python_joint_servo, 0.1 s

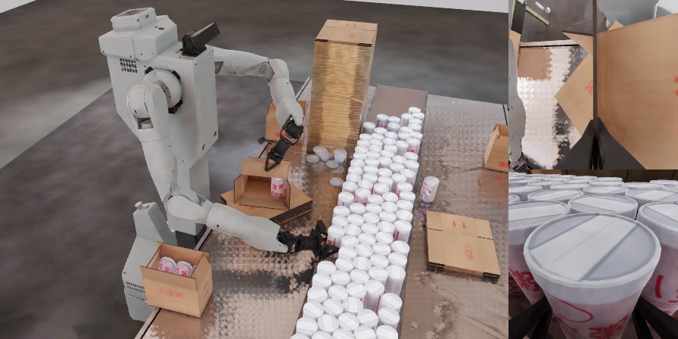R joints -14 -10 9 64 -5 0 30, 730 -140 70, 80 55 -25, 56 -83 -1, 74. L joints 63 52 -88 -111 1 -35 65, 378 56 229, -43 -45 -78, -15 89 -43, 3. Camera 889 -1514 1353, -28 78 -56, 94 34 0
right.servo_j([-0.248, -0.173, 0.162, 1.121, -0.091, 0.003, 0.519])
right.gripper.move(0.074)
left.servo_j([1.094, 0.911, -1.527, -1.941, 0.023, -0.604, 1.140])
left.gripper.move(0.003)

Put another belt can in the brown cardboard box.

right.servo_j([-0.255, -0.171, 0.165, 1.117, -0.086, 0.011, 0.513])
right.gripper.move(0.048)
left.gripper.move(0.000)
